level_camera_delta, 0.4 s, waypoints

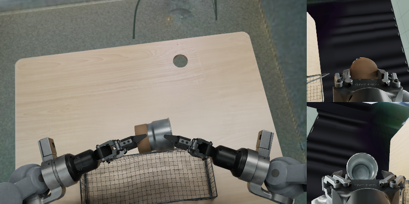R 27 859 251, -95 -1 33, 5 98 19, 101. L -23 863 251, 92 -12 37, -5 -98 -19, 67. Camera 1117, 0 93 37, 100 0 0

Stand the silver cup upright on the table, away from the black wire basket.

R487500504500500500497 L500500500500500500487
